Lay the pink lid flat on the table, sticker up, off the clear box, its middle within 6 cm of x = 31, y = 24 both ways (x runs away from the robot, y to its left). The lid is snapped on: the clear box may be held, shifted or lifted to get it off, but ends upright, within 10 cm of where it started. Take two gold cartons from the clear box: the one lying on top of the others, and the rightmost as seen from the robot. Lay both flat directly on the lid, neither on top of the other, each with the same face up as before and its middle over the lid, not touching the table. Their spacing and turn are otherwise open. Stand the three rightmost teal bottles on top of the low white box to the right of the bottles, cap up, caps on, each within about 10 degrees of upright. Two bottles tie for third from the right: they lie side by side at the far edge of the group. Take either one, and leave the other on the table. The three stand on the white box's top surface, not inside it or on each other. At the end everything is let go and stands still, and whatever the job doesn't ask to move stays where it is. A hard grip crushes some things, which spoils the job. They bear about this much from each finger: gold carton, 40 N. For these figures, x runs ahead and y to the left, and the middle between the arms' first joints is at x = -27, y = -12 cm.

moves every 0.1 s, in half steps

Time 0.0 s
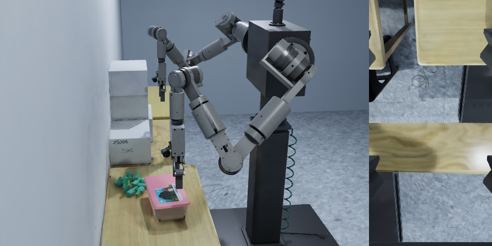C520 R471675813498600501486499599076e506640851 L498674574500600497488503599076e540643553

L500504500498500500500e500502502
R496496501 L499512502492504500500e501504506
R496496501 L495528505486510501500e505510511
R498496500 L494544510478514503500e511518518
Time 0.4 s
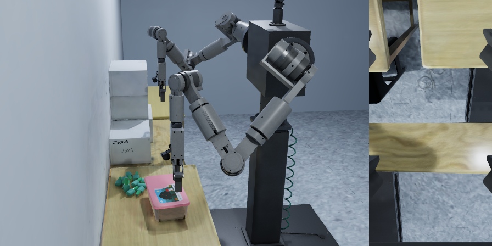C520 R471675813498600501486499599076e506640851 L498679574500600490491510599075e541644555

L495554514474518502500e514524523
L495562520470526505500e519528528
L495566530469532508500e525532533
L499566544469538510500e528534538
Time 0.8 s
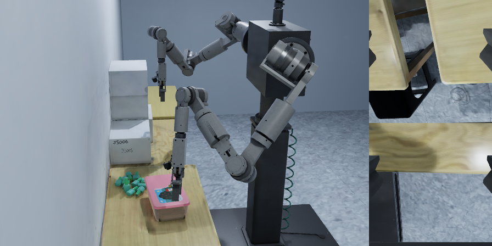C520 R471675813498600501486499599076e506640851 L497693579492595470509531595075e546650561

L498562558470544512500e533536541
L502556576472548513500e536536545
L507550593477552516500e540536544
L515542610482554517500e544534543
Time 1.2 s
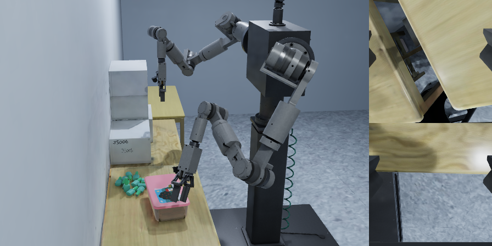C520 R470675813498600501486499599076e506640851 L497705596469586459537550578075e554658570

L524532620485554516500e544532545
L530522629492554516500e546528542
L538512627496550516500e544524536
L542504617499544513500e537520534
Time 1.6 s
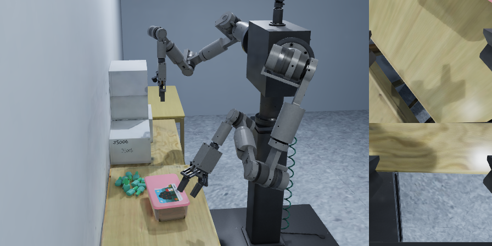C520 R470675813498600501486499599076e506640851 L504710621447579470557559557075e563664578

L540498601501536512500e532516527
L532494577502526510500e524510521
L519494545501516506500e512506514
L507494519500506502500e501502506
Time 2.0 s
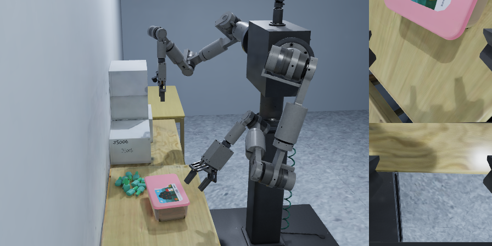C520 R470675813498600501486499599076e506640851 L509710634439576480562562548075e567666581

L500494506
L499494502
L499494502
L499496502
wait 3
L500504500499500502500e502500501
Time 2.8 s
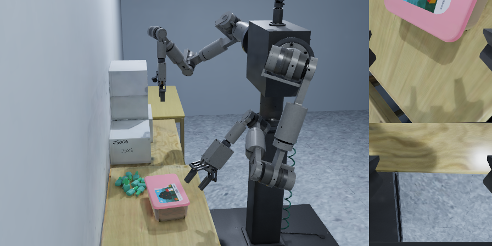C520 R470675813498600501486499599076e506640851 L509710635438576481562562548075e568666582

L500516498491500506500e508504506
L497532497484500512500e514506515
L498542499480500517500e521508519
L498546500477504522500e527510524
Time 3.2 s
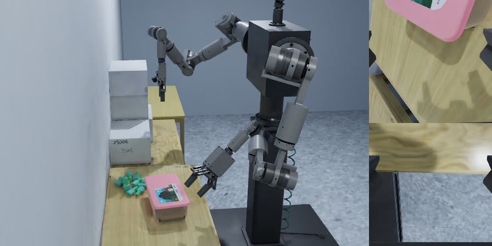C520 R470675813498600501486499599076e506640851 L508716634431566472555574539075e570667585

L500542508476510527500e531510523
L503536514474516529500e533510525
L505530521476520529500e532508527
L507522529480520528500e529506526
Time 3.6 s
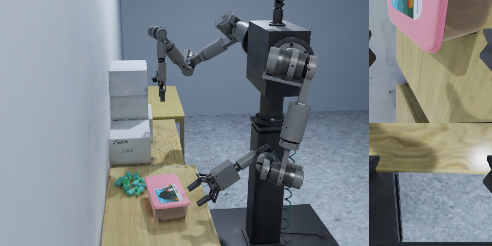C520 R470675813498600501486499599076e506640851 L509723637415545471541589519075e577669590

L510514531483520523500e527506524
L509510529486518518500e521504517
L507506519493512512500e513502511
L504502509497504505500e505500503
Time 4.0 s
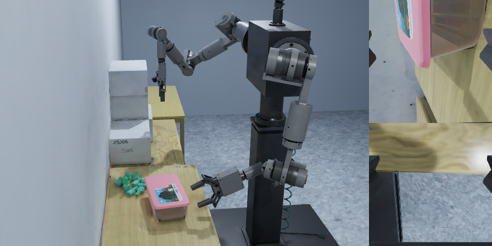C520 R470675813498600501486499599076e506640851 L510725642408533477532595507075e580670593

hold
hold
hold
hold
L496500499500500502460
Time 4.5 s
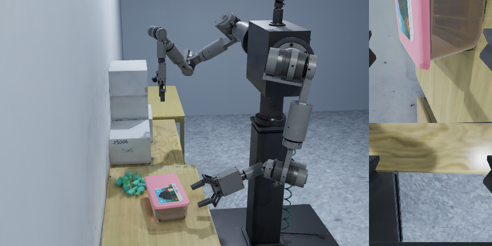C520 R470675813498600501486499599076e506640851 L510725642408532477531595507071e581670594

L491500498500500506460
L487500497496500509463
L484500496497500511483
L484502496497500513500
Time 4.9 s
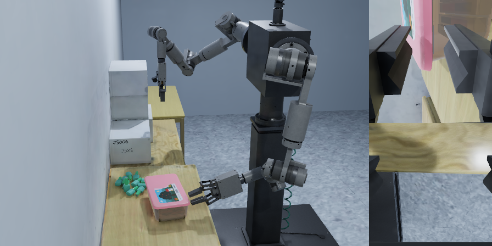C520 R470675813498600501486499599076e506640851 L508726641406525476525597506026e581670596

L485502498497500513500
L487500499498500509472
L489500499498500507472
L494500500499500504482
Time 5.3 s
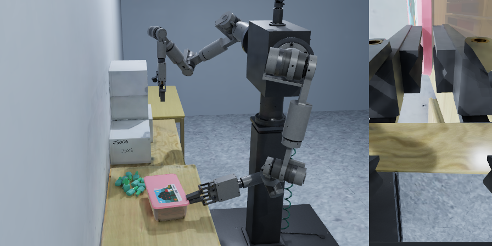C520 R470675813498600501486499599076e506640851 L505726640405519476519598504007e581670599

L498500500499500502493
L498500500499500502494
L498500500500500500494
hold
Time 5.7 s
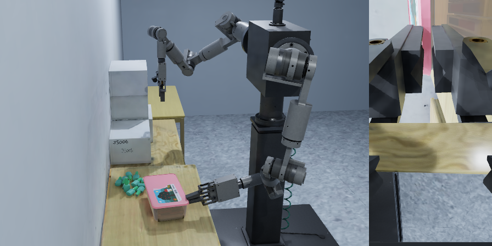C520 R470675813498600501486499599076e506640851 L505726640405518476518598504006e581670600

hold
L500498500
L500494500
L500488500
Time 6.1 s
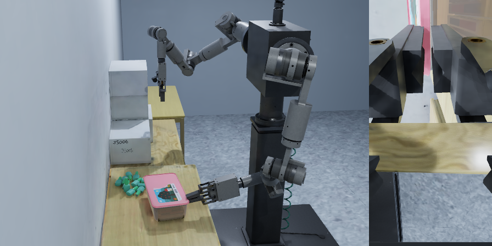C520 R470675813498600501486499599076e506640851 L505725641405518476518598504005e581670600

L500482500
L500476500499500504495
L500474500498500509495
L500472500499500511495
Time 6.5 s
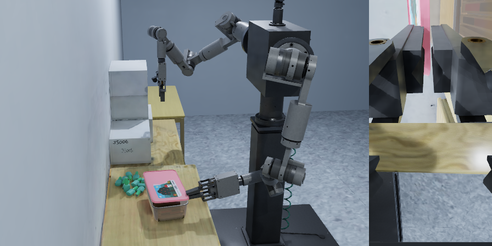C520 R470675813498600501486499599076e506640851 L505720641404514476514599502005e580670599

L500472500499500511495
L500478500498500509495
L500482500498500509495
L500490500
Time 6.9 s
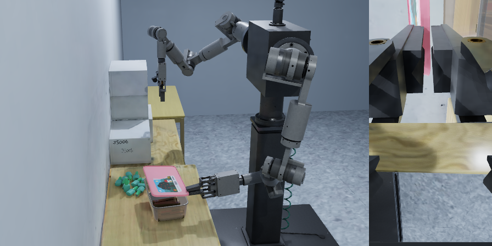C520 R470675813498600501486499599076e506640851 L505716640403508476508600501005e580670600

hold
hold
hold
L494500491e493500487
L475508467501502498495e480498460
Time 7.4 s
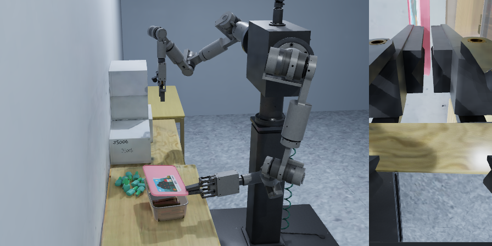C520 R470675813498600501486499599076e506640851 L504716640403508476508600501005e579669597

L455514435500504494495e460492423
L435514405498506492495e444480390
L422506379498508492495e434464368
L416492364500508492496e430446353
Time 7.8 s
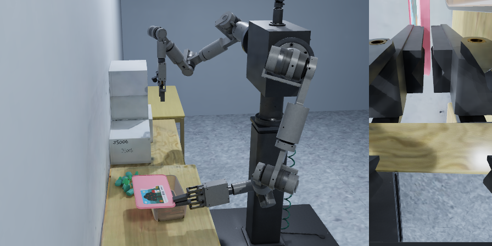C520 R470675813498600501486499599076e506640851 L490718619403513481513599501005e568664575

L416474356501506489495e433426348
L423456358501504489495e443410354
L433442366502502491495e454402365
L446438382502500491495e467400385
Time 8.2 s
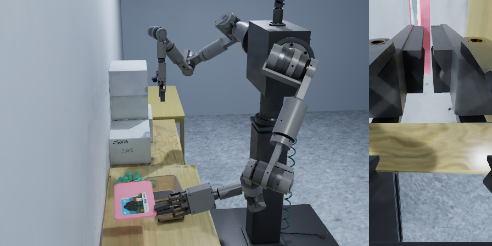C520 R470675813498600501486499599076e506640851 L476709591404521484521598503005e557646547

L461438401500500494495e479406406
L474448428501500496495e489424431
L485466458e494452460
L496486483e498480484
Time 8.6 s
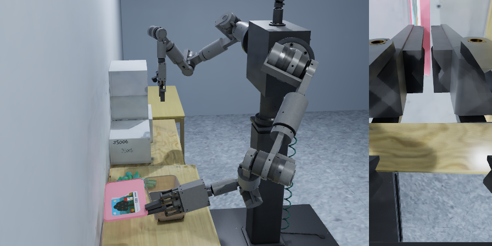C520 R470675813498600501486499599076e506640851 L471700578404524484524597503005e554633534

L499498496
hold
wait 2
L500506500
L500514500501500498496
